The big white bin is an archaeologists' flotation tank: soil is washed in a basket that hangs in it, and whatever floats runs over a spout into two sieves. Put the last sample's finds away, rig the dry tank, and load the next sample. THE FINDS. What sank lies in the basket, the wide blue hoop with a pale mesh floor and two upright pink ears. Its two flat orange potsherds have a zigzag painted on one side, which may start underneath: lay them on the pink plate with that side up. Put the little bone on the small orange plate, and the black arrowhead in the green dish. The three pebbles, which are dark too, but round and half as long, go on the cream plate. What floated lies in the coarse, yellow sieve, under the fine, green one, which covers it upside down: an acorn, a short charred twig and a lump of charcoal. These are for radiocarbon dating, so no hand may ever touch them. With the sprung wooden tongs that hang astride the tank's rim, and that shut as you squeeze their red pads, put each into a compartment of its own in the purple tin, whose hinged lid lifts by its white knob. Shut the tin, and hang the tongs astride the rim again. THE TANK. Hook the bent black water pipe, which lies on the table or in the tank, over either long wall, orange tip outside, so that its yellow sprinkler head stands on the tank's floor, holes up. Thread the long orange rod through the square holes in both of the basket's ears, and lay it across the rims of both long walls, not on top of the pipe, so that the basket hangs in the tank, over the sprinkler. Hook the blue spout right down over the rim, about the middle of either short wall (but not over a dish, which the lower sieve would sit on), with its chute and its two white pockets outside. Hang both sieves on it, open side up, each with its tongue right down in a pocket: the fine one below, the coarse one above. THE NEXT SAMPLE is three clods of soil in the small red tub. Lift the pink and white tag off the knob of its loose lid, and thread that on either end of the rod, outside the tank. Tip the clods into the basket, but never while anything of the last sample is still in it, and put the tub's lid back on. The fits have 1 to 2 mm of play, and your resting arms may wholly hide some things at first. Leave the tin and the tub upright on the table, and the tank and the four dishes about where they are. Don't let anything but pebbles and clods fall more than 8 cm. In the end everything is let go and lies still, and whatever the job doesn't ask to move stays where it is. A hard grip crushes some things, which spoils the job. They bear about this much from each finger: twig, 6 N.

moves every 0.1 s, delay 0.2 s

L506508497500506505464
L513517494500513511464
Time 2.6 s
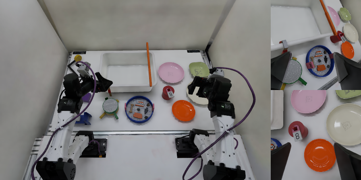C559 R588680366494549587598518497087 L463672368551529581580449467086

L519524491500518515474
L523528488500522518500
L523527486501524518500
L523525486502525519500
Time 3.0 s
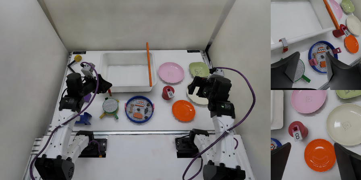C559 R588680366494549587598518497087 L466677367556535575581456461051

L523524486502525518500
L523521486503525518500
L522517487504525517500
L520515490505524517500
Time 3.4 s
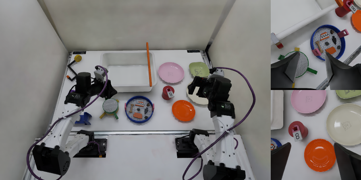C559 R588680366494549587598518497087 L472689363563550560577468445051

L519513492505523517500
L519513493506523518500
L519514493505523518500
L518515493505523517500
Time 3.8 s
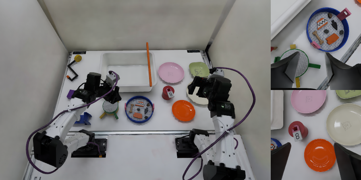C559 R588680366494549587598518497087 L479697359566561543566479428051

L518515493505522517500
L518515493505522517500
L519515493505523517500
L518515495504522517500
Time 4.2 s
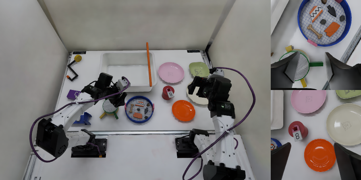C559 R588680366494549587598518497087 L485706355562573527550490414051

L517516495504522517500
L517516494504522517500
L518516494503522516500
L518516494503522516500
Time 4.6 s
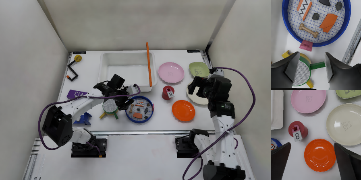C559 R588680366494549587598518497087 L491713352553584514530497405051

L518516494503522516500
L517516494502522516500
L512509496502516512500
L510507497502514511500
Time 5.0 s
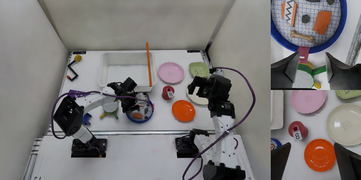C559 R588680366494549587598518497087 L496721349540592504508501400051

L508505497502513510500
L511505496501513509500
L510505496501511508500
L507503497500510507500
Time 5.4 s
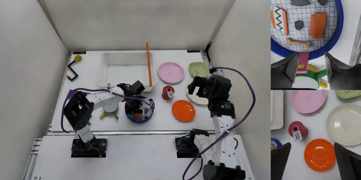C559 R588680366494549587598518497087 L500726348529596500494501400051

L506501498500508506500
L507500498500508505500
L507500497500508505500
L507501496500508506500
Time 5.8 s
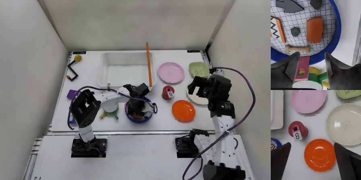C559 R588680366494549587598518497087 L502729347522598497485501401051

L506500497500507505500
L505498498500505503500
L502496498500503502500
L502494499
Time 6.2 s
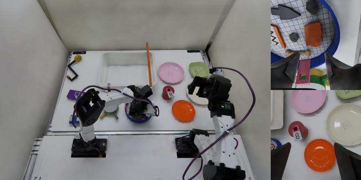C559 R588680366494549587598518497087 L503731346517598496479500402051

L503494499
L503494498
L503494498
L503495499
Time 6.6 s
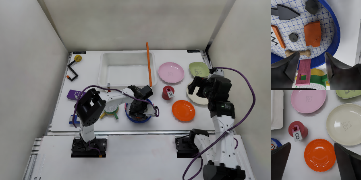C559 R588680366494549587598518497087 L503731346516599496478500402051

L501497499
hold
hold
hold
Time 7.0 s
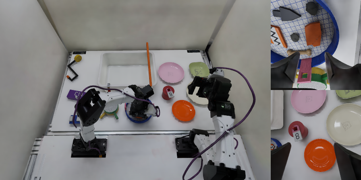C559 R588681366494549587598518497087 L504730346516599496477500403051

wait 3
L502507500
L502513500499500499500
L503516500
L502518500
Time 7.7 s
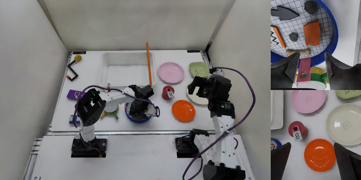C559 R588681366494549587598518497087 L503730346515599496477499403051

L501517498
L499518497
L499517497
L499517497
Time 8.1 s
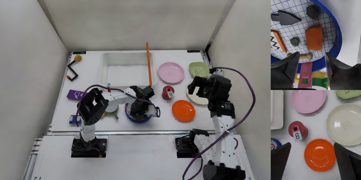C559 R588681366494549587598518497087 L505733347516599496477500403051

L499514496
L498513496
L498512496
L498511496
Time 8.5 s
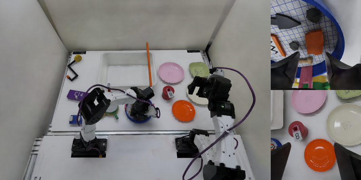C559 R588681366494549587598518497087 L505736347516599496477500403051

L497510495
L497508495
L497508495
L497507495
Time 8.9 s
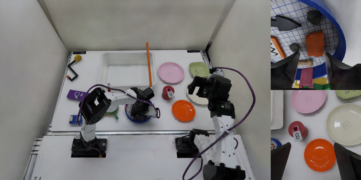C559 R588681366494549587598518497087 L505737347516599496477500403051

L497507495
L497506495
L499504497
L501501498
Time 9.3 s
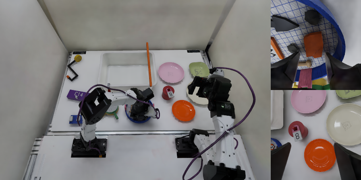C559 R588681366494549587598518497087 L505738347516599496477499403051

L501501499
hold
R500500500500500500480 L501500499500500499460
R500500500500500500480 L501500499500500499460
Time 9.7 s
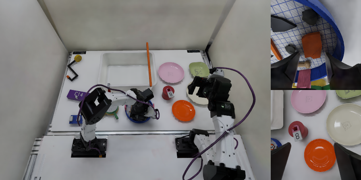C559 R588681366494549587598518497087 L504739346515599495476499403051

R500500500500500500486 L499500498499500499461
L498500498499500500469
L498500498499500500469
L498500498499500500469
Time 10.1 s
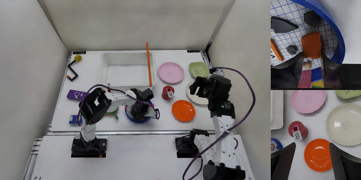C559 R588681366494549587598518497068 L505739346517599496476500403032

R491497503494499506500 L497493499
R482495506489498512500 L497485499499500501490
R474491508484497518500 L497476499
R467484509484496521500 L497467499
R465481506484496522500 L500460504502500498490
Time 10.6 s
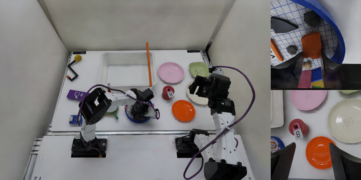C559 R587682367492556583597522495068 L505739346516599495476499403032

R463481504483496523500 L503456510505500494490
R462481502483496524500 L504451516508500489490
R461481502482496524500 L504448522511500485490
R461482501482496524500 L504449525512500482490
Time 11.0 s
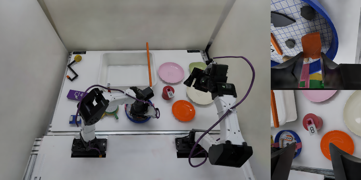C559 R579680372478568570592539491068 L504733345516598494476498403032

R460481501481495525500 L503451527512500482490
R461481500481495525500 L504455527513500481490
R460480499481495525500 L503458527513500480490
R460479498481495525500 L503460526513500480490
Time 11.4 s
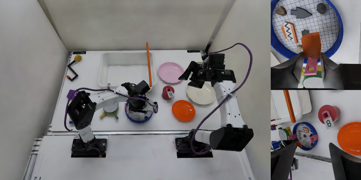C559 R570677375462574556582554484068 L505721350531595503477510403032

R459478498481495525500 L504458527514500480490
R460477499481495525500 L507455529515501479490
R460476499481495525500 L507453529515501478490
R460476498480495526500 L506454529515501478490
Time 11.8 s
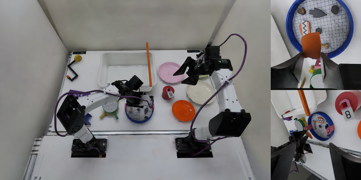C559 R561675377446574541570566474068 L505713356547588511481522404032

R460475498480495526500 L506454528515501478490
R460474498480495526500 L507452528516501478490
R461472499480495526500 L507450528516501477490
R461471499480495526500 L506449528516500477490
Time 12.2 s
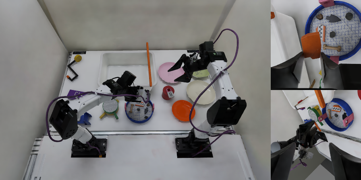C559 R552673380431567526557573462068 L506704362561577519486535407032

R462471499480496526500 L506449527516500477490
R463471499480496526500 L506447527517501477490
R463470500480496526500 L506445528518501476490
R464469503482495526500 L505444528517500476490
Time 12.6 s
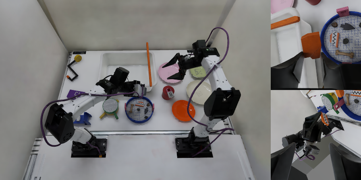C559 R543670381418556512543574449068 L506695368574562526494546411032

R464468504483495526500 L504444527517500477490
R467470504486496524500 L504444524516499478490
R471472502489496520500 L503447521515499480490
R478478499491496516500 L501453517513499483490
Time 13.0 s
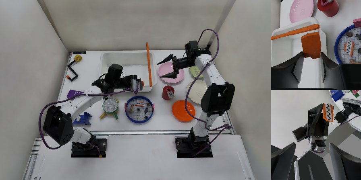C559 R534667383409541501530570435068 L508686375584544532502555417032

R481484497493497512500 L500456515512499484490
R483488496495497509500 L498460514511498486490
R484491495497497507500 L497463512509498488490
R485487493499497506500 L497466512509498489490
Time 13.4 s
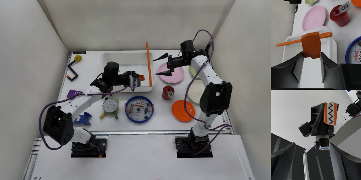C559 R528664385405530498523568430068 L509679379589531534509561421032

R487486492500497505500 L497467511508497490490
R487486491500497505500 L496469511508497490490
R487485490501496505500 L496471511507497491490
R489486489501496504500 L495475511506497492490
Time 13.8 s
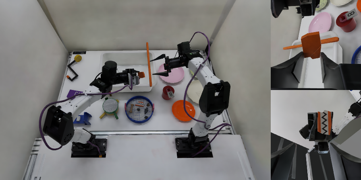C559 R524666386404529498521566428068 L509675381591522535513564424032

R492485488502496504500 L495478509506497494490
R495485489501497504500 L495482508505497495490
R496486489501497503500 L495485507504496496490
R496486488501497503500 L494486508503496497490
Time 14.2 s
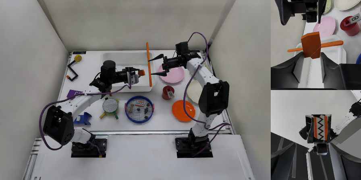C559 R522666386404528497521566428068 L510672382592517535516565426032

R497485488502497503500 L494485508503496497490
R497486489501497503500 L495486507503496497490
R498489491501497503500 L496487505503497498490
R499495495 L498488503503498498490
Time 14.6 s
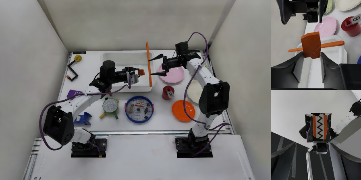C559 R522664385404527497521567429068 L509671382592516536517566426032

L498491502
L498491502
R500502501 L499493501
R500503502 L500495501
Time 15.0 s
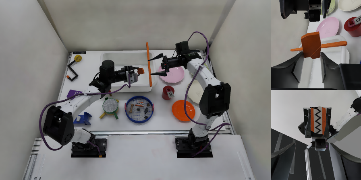C559 R521661383403524495521568430068 L508670383592514537519566428032

R500503502 L500496500
R500503501 L501497500
R500502502 L501497500
R500502501 L501497500
R500502502
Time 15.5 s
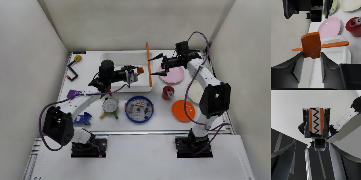C559 R521661383403524495521568430068 L508669384591513538520567428032

R500502502
R500502501
R500502502
R500502502
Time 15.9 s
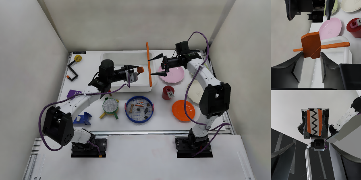C559 R521661383403524495521568429068 L508668384591513538521567429032

R500502502
hold
hold
hold
hold
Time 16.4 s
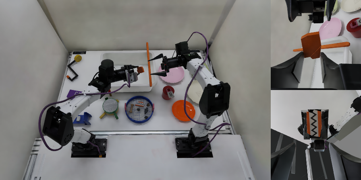C559 R521662383403525495521567429068 L508668384591513538521567429032

R492501499500503500500
R486504498500504500500
R482506497499505500500
R483500497501505499500
R487493500504506500500
R490491502505505500500
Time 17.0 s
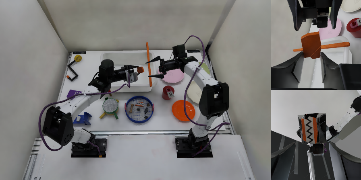C559 R518666382403525494521563426068 L508668384591513538521567429032

R491494502504505500500
R490496501503504499500
R490498501503504499500
R490499500503503499500
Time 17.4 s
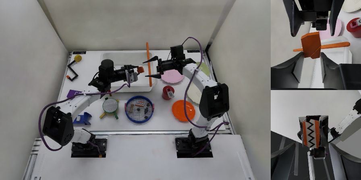C559 R514665382403524496519565426068 L508668384591513538521567429032

R493499501503503499500
R496499501502503499500
R499500502502504499500
R499500501502503499500
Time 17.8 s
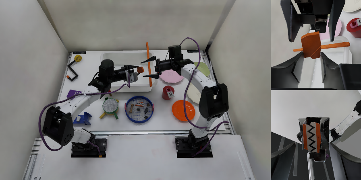C559 R512665382403524496519565427068 L508668384591513538521567429032

R499500501502503499500
R500500501502503499500
R500499500502503500500
R500498499502502500460
